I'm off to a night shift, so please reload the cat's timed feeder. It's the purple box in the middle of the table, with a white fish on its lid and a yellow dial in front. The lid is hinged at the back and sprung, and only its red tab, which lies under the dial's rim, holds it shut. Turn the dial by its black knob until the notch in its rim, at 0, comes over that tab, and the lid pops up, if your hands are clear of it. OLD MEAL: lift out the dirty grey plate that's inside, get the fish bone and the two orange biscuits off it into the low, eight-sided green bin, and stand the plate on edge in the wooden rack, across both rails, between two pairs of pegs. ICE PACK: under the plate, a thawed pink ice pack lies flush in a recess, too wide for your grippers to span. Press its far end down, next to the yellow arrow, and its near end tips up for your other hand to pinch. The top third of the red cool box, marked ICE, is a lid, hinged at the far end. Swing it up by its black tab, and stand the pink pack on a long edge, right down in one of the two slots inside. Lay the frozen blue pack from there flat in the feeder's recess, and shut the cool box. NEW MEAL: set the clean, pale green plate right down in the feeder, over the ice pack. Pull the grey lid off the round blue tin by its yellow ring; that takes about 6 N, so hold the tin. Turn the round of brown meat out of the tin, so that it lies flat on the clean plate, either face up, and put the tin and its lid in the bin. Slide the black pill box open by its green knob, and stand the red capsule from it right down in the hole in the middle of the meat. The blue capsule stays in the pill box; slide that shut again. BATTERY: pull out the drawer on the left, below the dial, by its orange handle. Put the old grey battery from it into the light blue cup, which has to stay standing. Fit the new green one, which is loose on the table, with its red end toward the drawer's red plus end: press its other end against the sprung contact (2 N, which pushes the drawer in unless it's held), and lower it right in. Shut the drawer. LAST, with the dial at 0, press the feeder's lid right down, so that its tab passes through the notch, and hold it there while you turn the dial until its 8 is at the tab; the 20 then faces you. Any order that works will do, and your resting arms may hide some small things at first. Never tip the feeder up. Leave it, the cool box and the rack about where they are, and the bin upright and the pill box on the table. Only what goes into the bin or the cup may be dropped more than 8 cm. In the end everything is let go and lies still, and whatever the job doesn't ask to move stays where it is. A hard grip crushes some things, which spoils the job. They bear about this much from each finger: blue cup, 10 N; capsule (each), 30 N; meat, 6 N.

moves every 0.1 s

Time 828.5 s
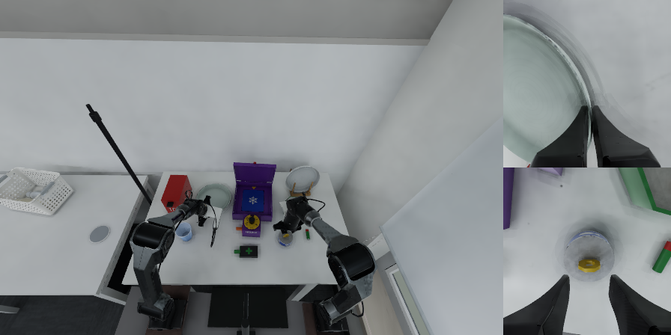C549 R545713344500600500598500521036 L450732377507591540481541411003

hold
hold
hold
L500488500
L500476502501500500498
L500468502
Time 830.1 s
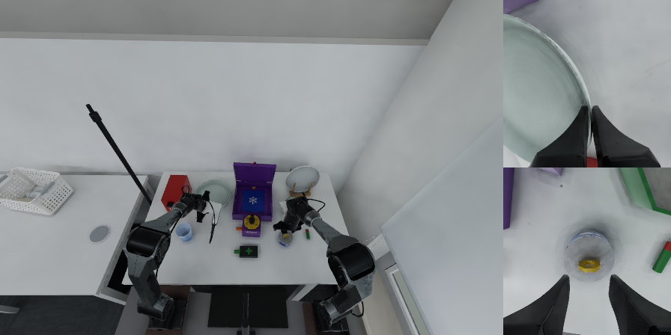C549 R545713344500600500598500521036 L450722377507591540480541411003

L501498502
hold
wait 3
L501486491499501500498
L502472481498501501498
L508458465496505502498
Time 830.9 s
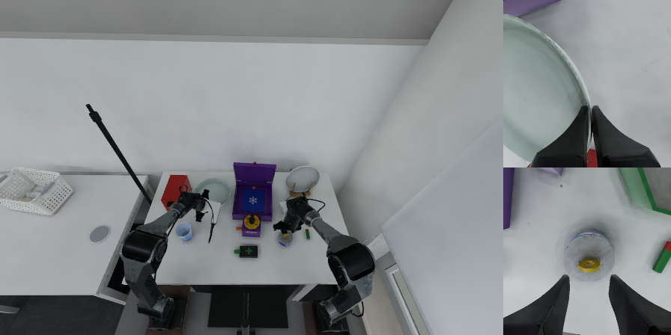C549 R545713344500600500598500521036 L450717376507591541480542411003

L514452455494508503498
L520447454495509502498
L522445456496509502498
L524444463499511500498
L526444467502512500498
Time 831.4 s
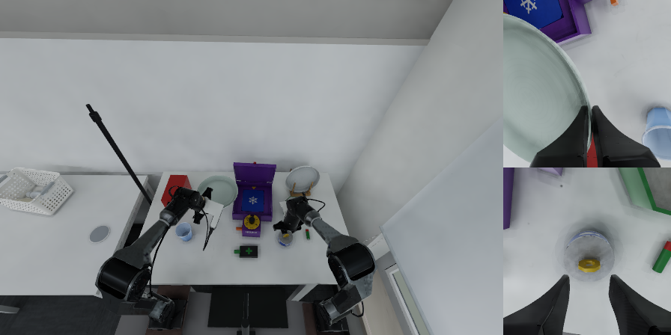C549 R545713344500600500598500521036 L458692360512591539469541414003

L534446479507517498498
L542448488511521496498
L553475498507525498498
L562501502502528499498
L552538512495521503498
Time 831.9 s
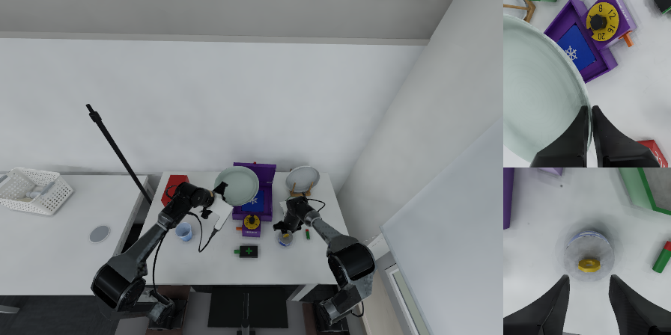C549 R545713344500600500598500521036 L476672356529584545449554433003

L539563521490512506498
L527569528491505505498
L523565529493502504498
L521557527496502502498
L520553525497501501498
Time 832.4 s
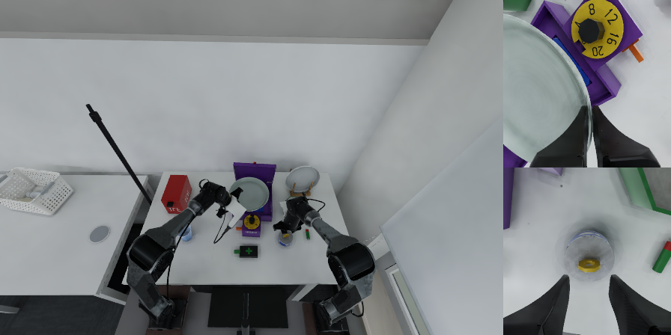C549 R545713344500600500598500521036 L487697365527590533438543434003

L516543519
L513534514
L509519507
L506509502
L505502499
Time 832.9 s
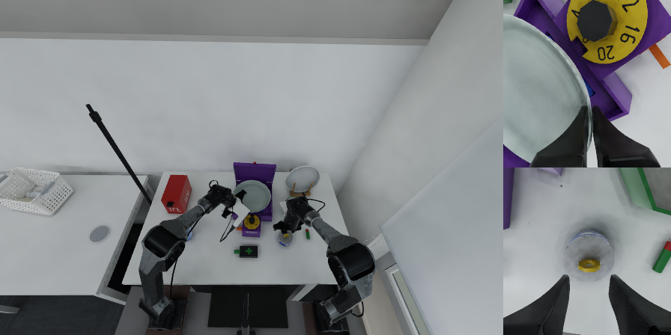C549 R545713344500600500598500521036 L490709371527591532437541434003

L504501498
L504501498
L504502497
L503502497
L502501498
hold
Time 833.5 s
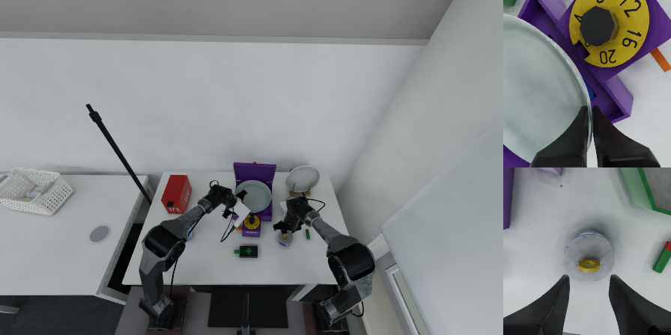C549 R545713344500600500598500521036 L491709371528591531437542434003

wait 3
L502509505
L503517511
L503522515
L502522516
L500517514
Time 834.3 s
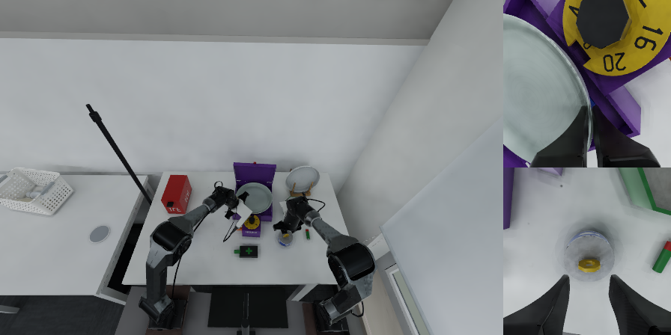C549 R545713344500600500598500521036 L493718374527592529437540434003

L499514511
L498512508
L497511505
L496507503
L496505501
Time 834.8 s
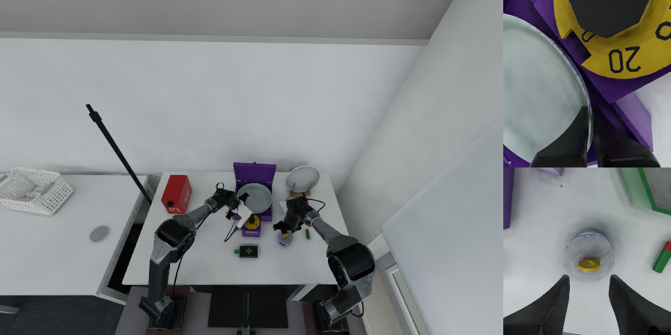C549 R545713344500600500598500521036 L493722376528591531438542434003

L496502500
L496501500
L496501500
L496501500
L497500499
L498500499
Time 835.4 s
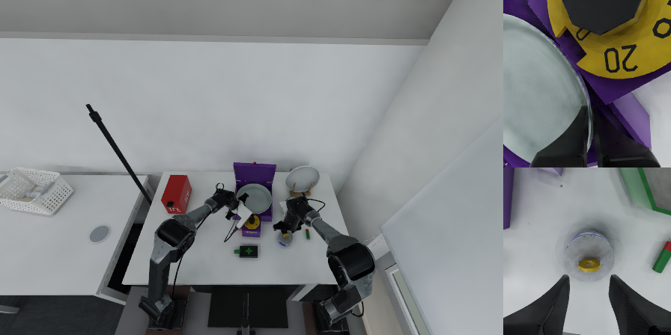C549 R545713344500600500598500521036 L493723376528591531437541434003

hold
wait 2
L499499500499500501514
L499499500499500501513
L499499500500500501509
hold
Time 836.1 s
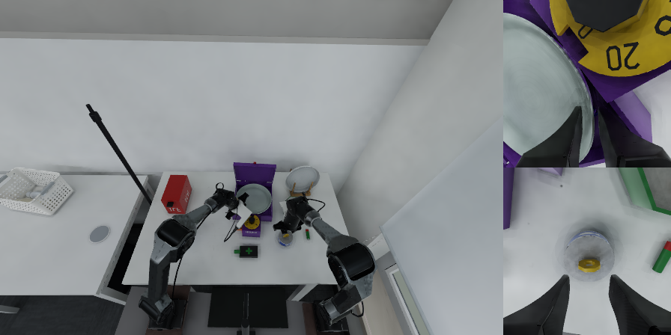C549 R545713344500600500598500521036 L493723377528591531437542434014

hold
hold
L497491495
L494481493
L493473490500499499500
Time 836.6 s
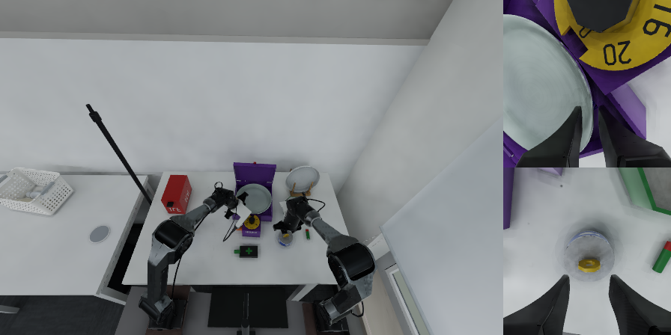C549 R545713344500600500598500521036 L492719375528591531437542434014

L492471489
L502468481502493491500
L511465472504488483500
L525471460502482473500
L538477452499479467500
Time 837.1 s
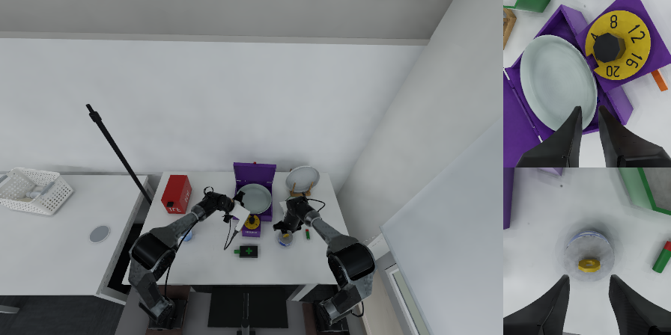C549 R545713344500600500598500521036 L494704365539583539456554429014

L541491451494476465500
L540502453490473466500
L534510461488470468500
L530515468487468470500
L525515477488466472500
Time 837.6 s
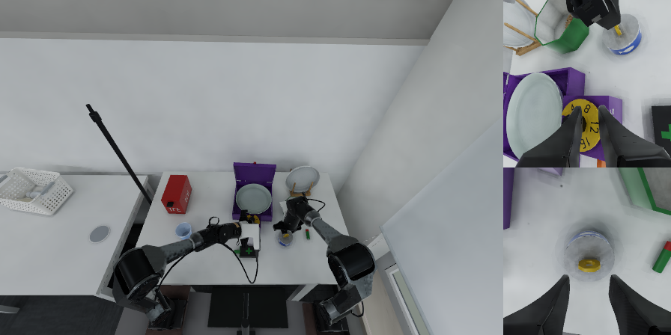C549 R545713344500600500598500521036 L508704346555570546504553415014

L521513483490464473500
L517513488492462475500
L513518491494461478500
L514521492496461480500
L517521491498461481500
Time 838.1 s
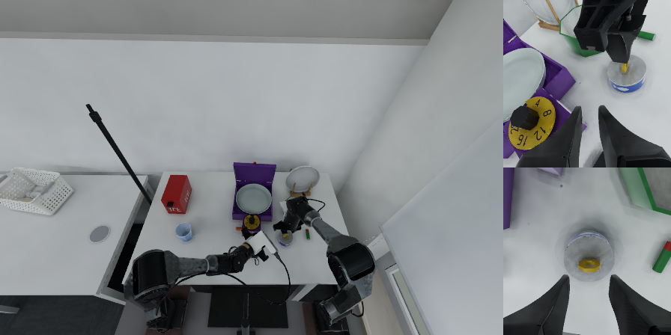C549 R545713344500600500598500521036 L517709337547557567567527430014

L532522486501465481500
L545521481503469480500
L550519487506477481500
L549516497508483483500
L536508511511488487500
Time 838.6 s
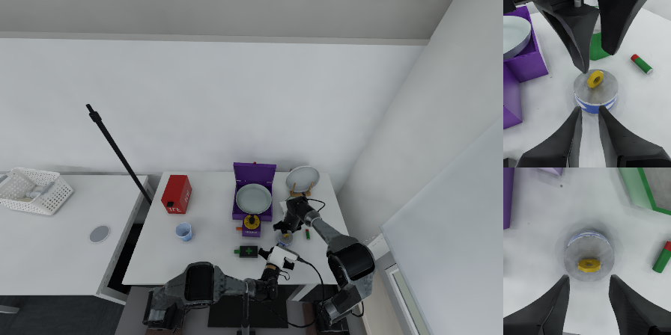C549 R545713344500600500598500521036 L536719331533548582592503462014

L524501520513492491500
L512495517512496496500
L506491512510499499500
L503489508509501501500
L502489506509501502500
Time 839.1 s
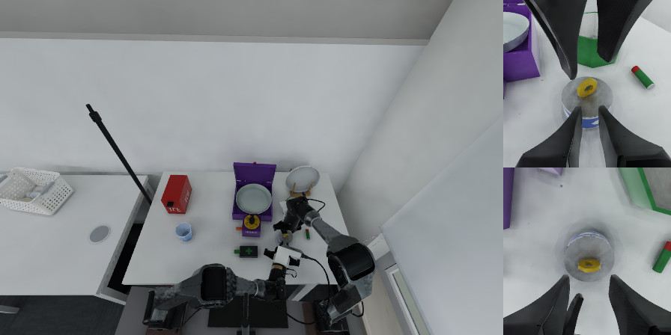C549 R545713344500600500598500521036 L540722334530543585595497468014

L502490505509502502500
L502489505509502502500
L502491504507502502500
L501494502505501501500
L500498501503501501500
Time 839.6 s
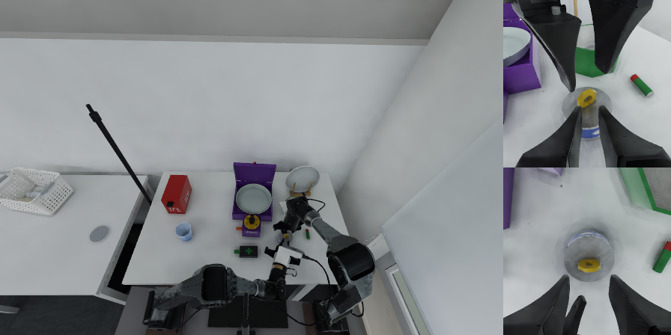C549 R545713344500600500598500521036 L541719335530537588594501467014

hold
hold
hold
L498501500
L498501500
hold
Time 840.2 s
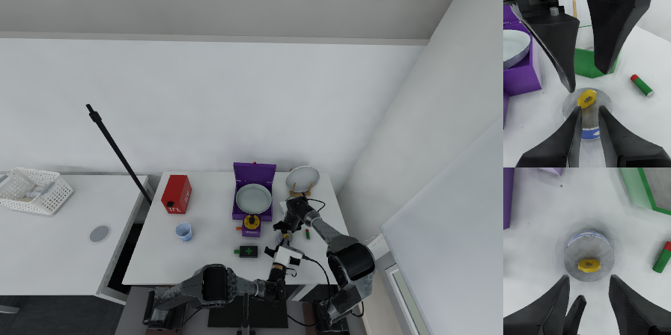C549 R545713344500600500598500521036 L541719335531537588594502466014

hold
hold
hold
R500509500 L500499500500500500540
R500518500500501500500 L501499500500500500540
R500524500 L501499500500500500540
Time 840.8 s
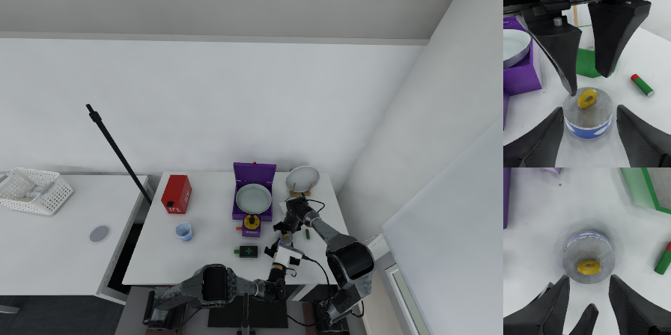C549 R545714344501600500598500521036 L540719335531537588594502466049

R500525500 L500499500500500500536
R500522499 L500500500500500500523
R500520499 L500500500500500500508
R500514499 L503509507
R500508498 L505518513
